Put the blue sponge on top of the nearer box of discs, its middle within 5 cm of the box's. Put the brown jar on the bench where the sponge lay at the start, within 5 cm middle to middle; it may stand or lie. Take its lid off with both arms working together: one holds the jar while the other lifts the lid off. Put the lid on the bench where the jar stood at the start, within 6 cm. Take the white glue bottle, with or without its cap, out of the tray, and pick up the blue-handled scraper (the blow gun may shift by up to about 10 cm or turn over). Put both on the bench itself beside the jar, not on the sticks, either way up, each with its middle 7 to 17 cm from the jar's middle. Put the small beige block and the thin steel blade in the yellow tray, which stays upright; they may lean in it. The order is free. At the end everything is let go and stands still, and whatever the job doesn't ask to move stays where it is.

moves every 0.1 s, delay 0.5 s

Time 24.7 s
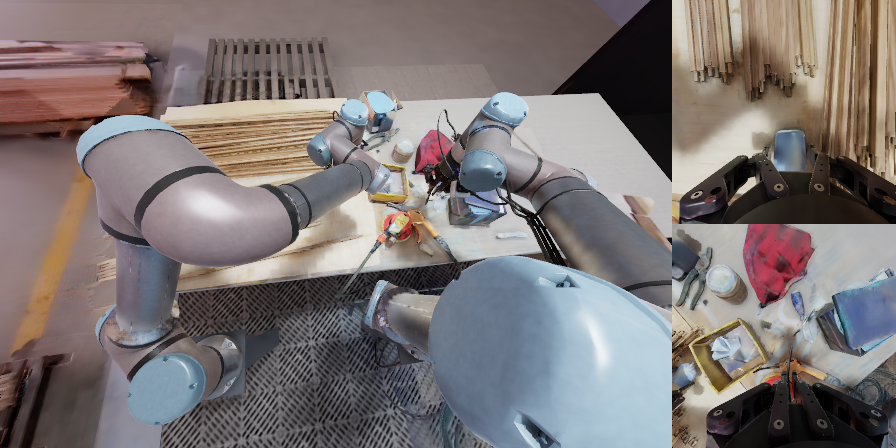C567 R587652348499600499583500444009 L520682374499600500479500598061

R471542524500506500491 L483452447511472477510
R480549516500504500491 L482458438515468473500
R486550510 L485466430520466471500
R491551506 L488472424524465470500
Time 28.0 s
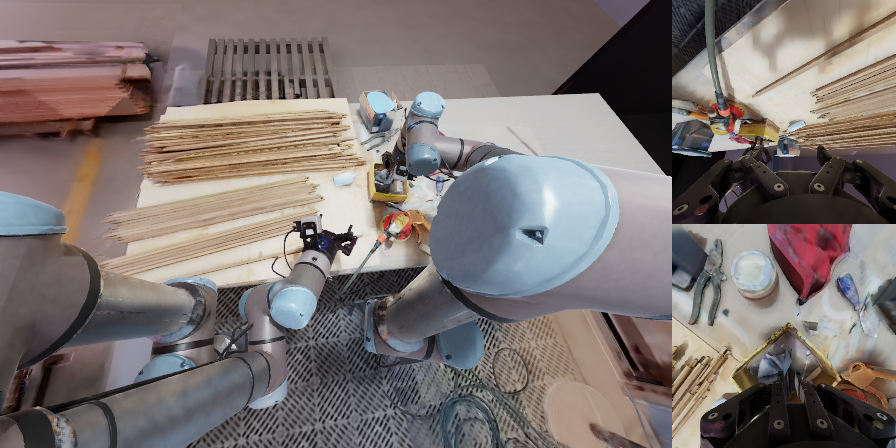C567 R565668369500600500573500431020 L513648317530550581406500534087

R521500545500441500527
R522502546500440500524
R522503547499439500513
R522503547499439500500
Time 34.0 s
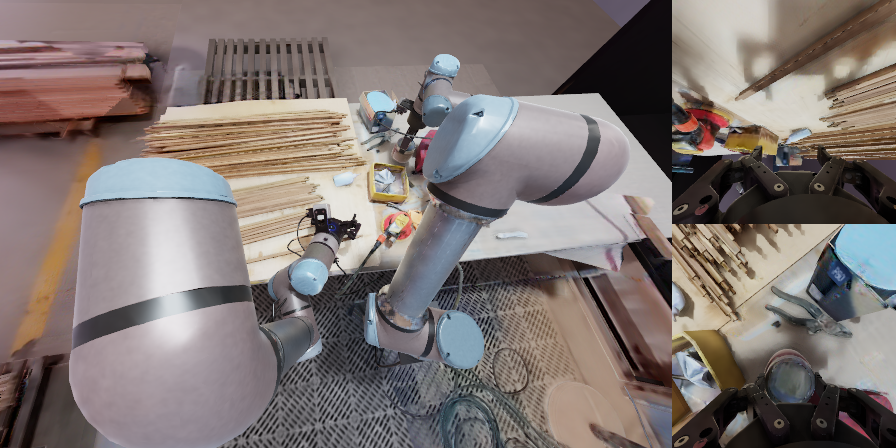C567 R584671410500600499550501587076 L519664333530550581406500534087

R445479445500451500490
R439487439501446500490
R436492436501442500490
R435495434501440500490
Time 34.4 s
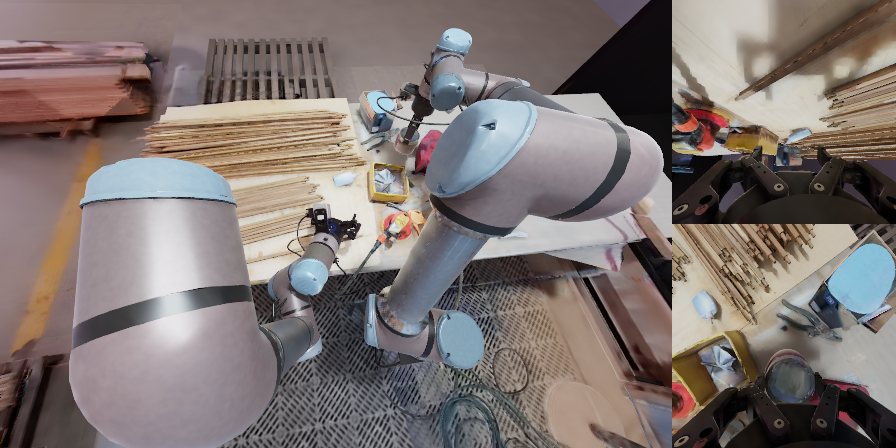C567 R580655407500600499543501590076 L519664333530550581406500534087

R434496434501439500490
R433497433500439500490
R433497433500439500490
R433498433500439500490
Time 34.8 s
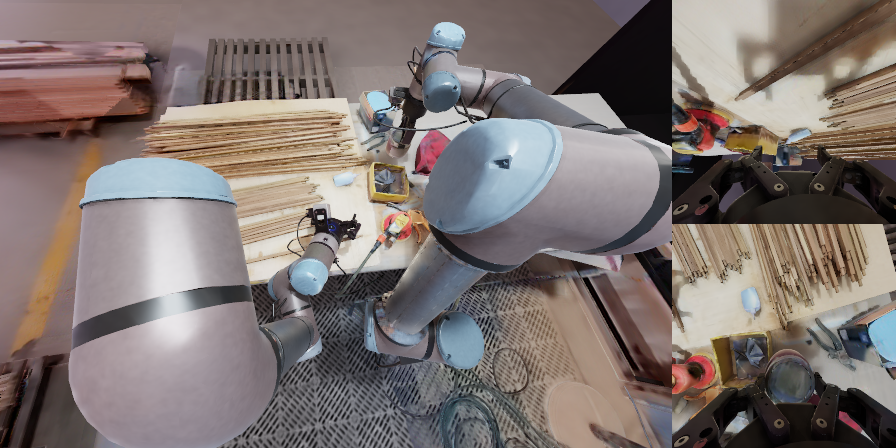C567 R566649393500600499502501600076 L519664333530550581406500534087

R437501436500442500490
R440505439501445500490
R449515448501453500490
R457523456501461501490
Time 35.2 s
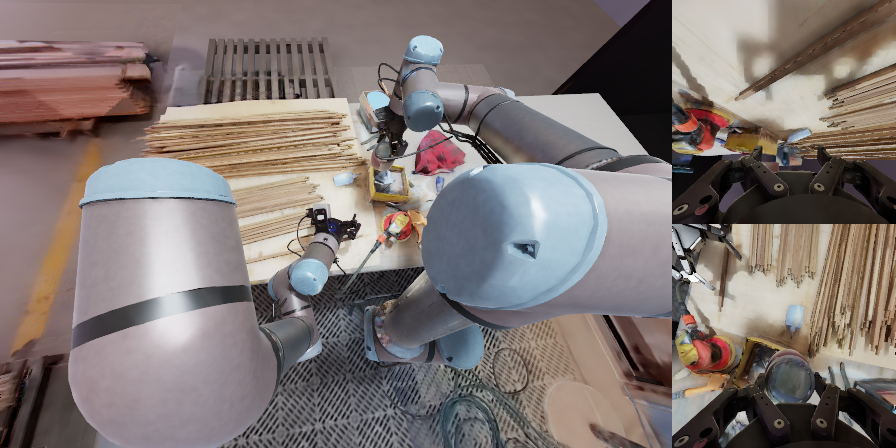C567 R550649377500600499453501588076 L519664333530550581406500534087

R469536469500472500490
R478547478500482500490
R486552486500489500490
R491555491500494500490
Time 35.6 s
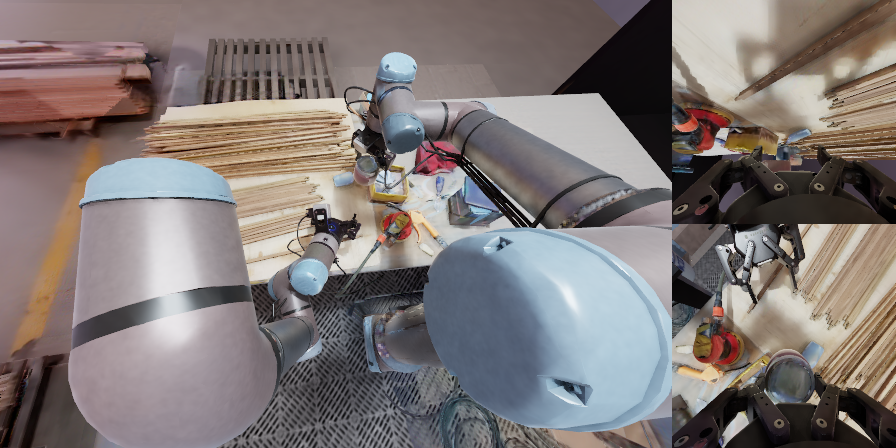C567 R535650362500600499417501556076 L519664333530550581406500534087

R495547495500497500490
R497539497
R499528499
R499519499
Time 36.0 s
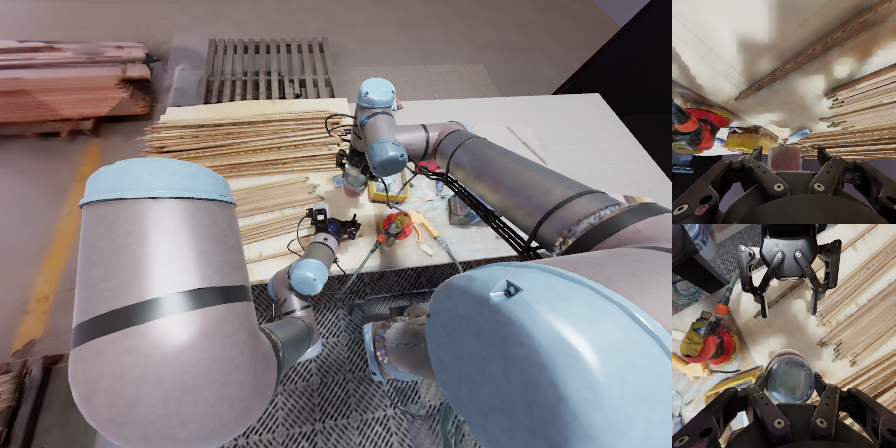C567 R528659354500600499407500537076 L519664333530550581406500534087

R500511500
R500506500
R500503500
hold
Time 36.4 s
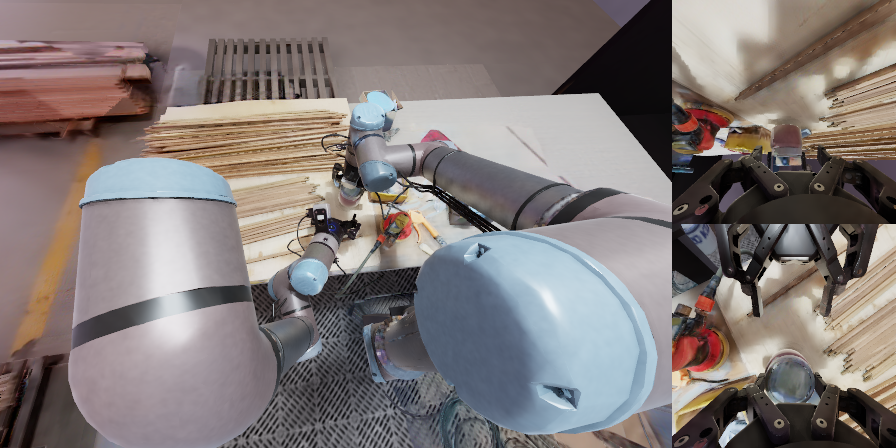C567 R526670353500600499406500535076 L519664333530550581406500534087

hold
hold
hold
L503505506
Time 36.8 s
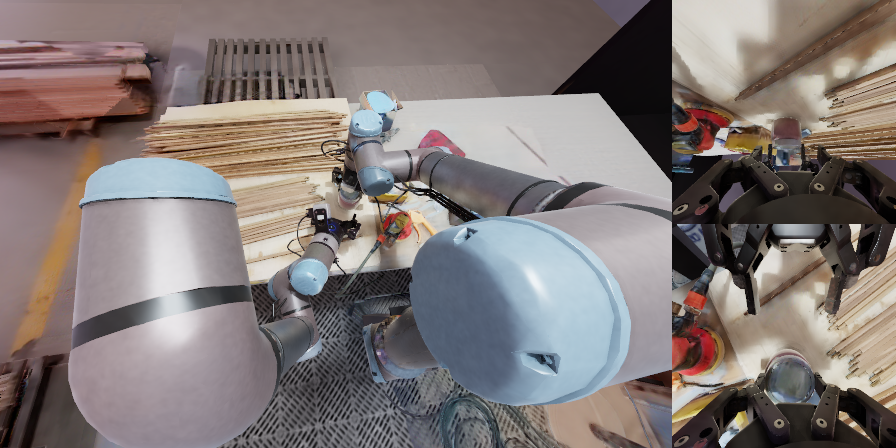C567 R526673353500600499406500535076 L519664333530550581406500534087

L505511512
L510521523
L514530532
L516534537
L517536539
L515533538
L514530536
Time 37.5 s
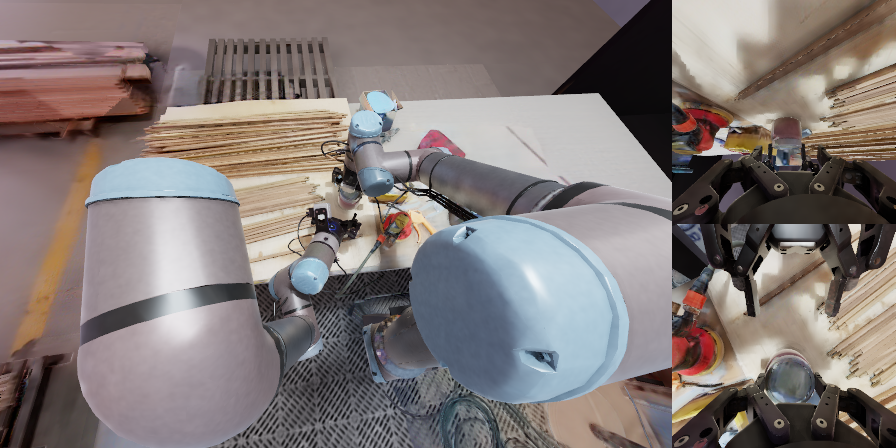C567 R526673353500600499406500534076 L519665334530550581406500534087

L512526534
L512523532
L509518527
L508515522
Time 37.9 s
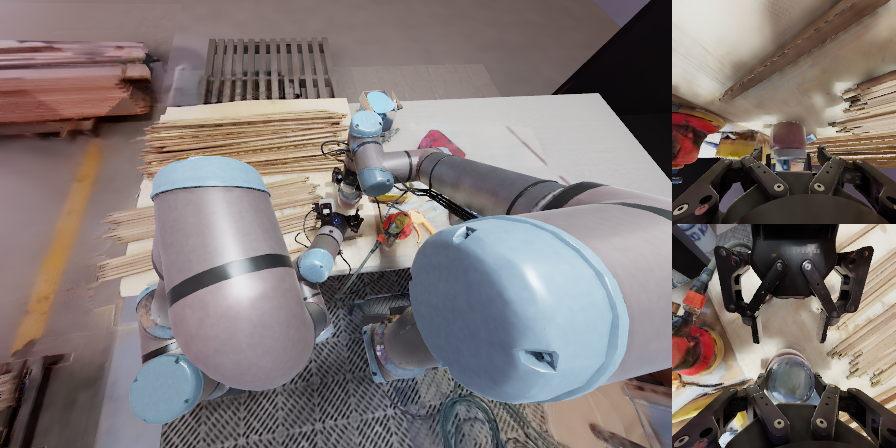C567 R526673353500600499406500534076 L523673343530550581406500534087

L505510515
L503507509
L501505505500500500460
L500504502500500500460
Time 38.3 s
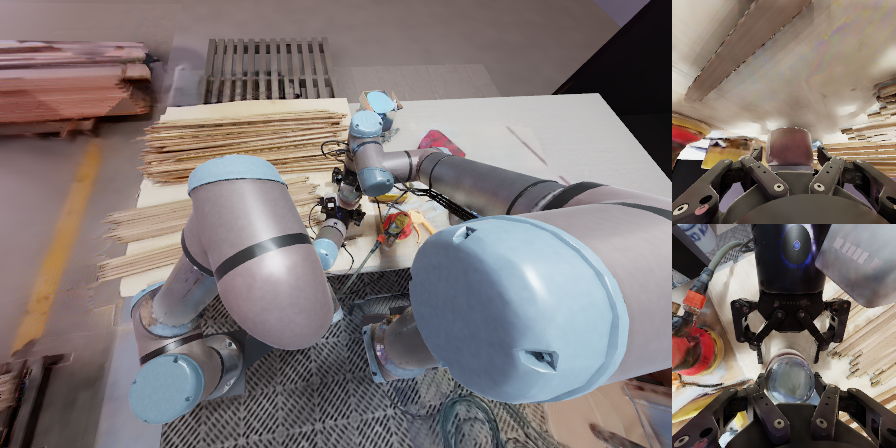C567 R526673353500600499406500534076 L526679350530550581406500534087

L500503501500500500460
hold
L500501500500500501460
L499501500500500501460
